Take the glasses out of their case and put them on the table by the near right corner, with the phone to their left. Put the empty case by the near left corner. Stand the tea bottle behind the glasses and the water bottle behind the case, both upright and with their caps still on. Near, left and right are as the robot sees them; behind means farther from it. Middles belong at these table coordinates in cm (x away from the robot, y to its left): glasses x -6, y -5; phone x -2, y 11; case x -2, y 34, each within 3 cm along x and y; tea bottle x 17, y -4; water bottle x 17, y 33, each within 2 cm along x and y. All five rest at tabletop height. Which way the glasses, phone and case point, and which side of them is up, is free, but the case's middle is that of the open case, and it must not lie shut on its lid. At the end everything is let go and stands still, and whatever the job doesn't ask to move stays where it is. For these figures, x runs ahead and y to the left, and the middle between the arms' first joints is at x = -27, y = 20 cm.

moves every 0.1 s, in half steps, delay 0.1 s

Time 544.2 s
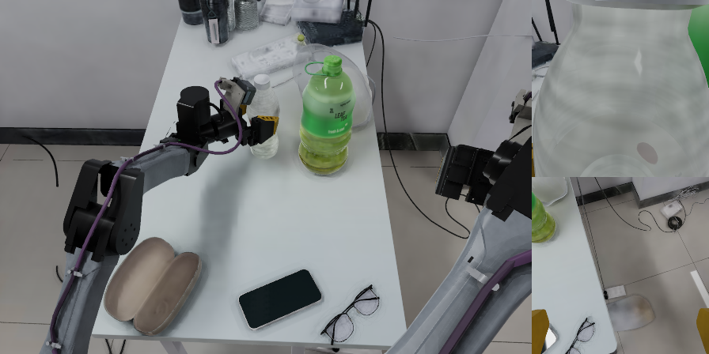C551 R572609335524572565594500466093 L495666435581513556558494418074

L403504568502462504490
L416504557502468504490
L411506562508466503490
L409510562514466501490
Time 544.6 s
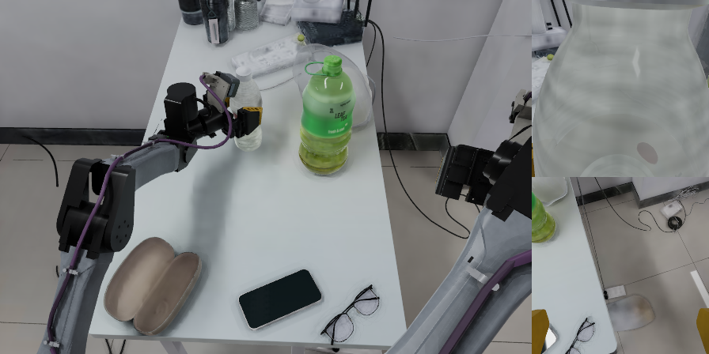C551 R572609335524572565594500466093 L486666442574513566567494426074

L424510552514470501490
L431524544512480501490
L437540535506488501490
L446542529504492504490
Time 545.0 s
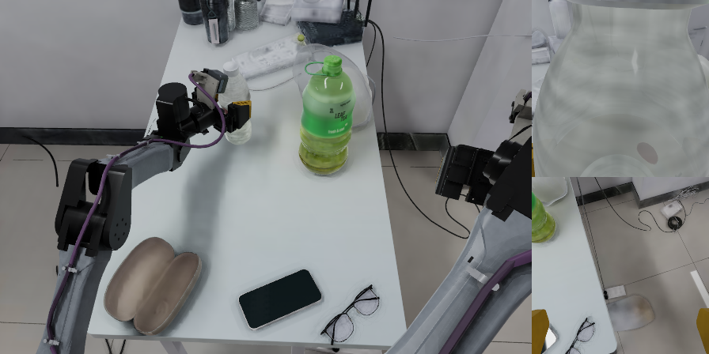C551 R572609335524572565594500466093 L480666447569509572572496431074

L461530517502490506490
L476520506500486506490
L486522499499486506520
L490522497499486506520
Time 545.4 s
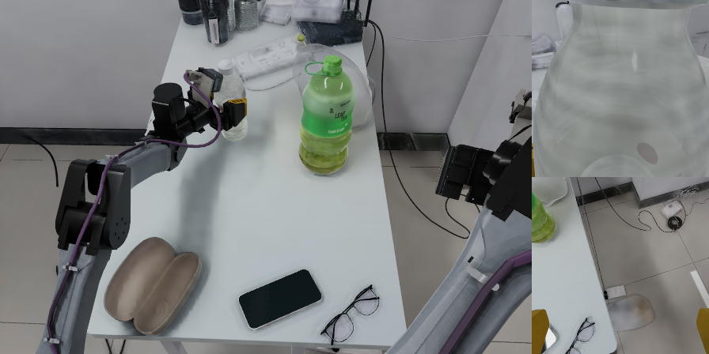C551 R572609335524572565594500466093 L478666448568507573574497432079

L492522495497490506514
L492516495496492504500
L497512490496496504500
L497512490496496504500
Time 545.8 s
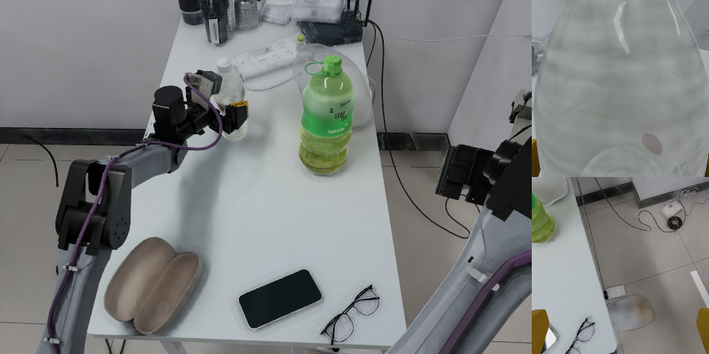C551 R572609335524572565594500466093 L476668449565508576576498435092

L499512490496496504500
L500502494494498504500
L502494496494498504500
L502496496494498502500
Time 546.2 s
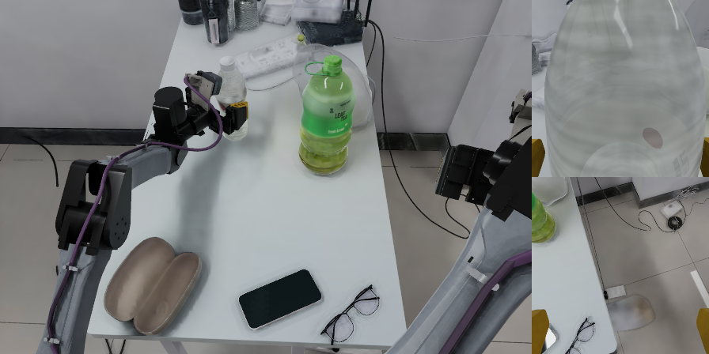C551 R572609335524572565594500466093 L476668449564508576576499435092

L502494496492498503500
L502494496492498503500
L502496496492498503500
L502494496494498502500
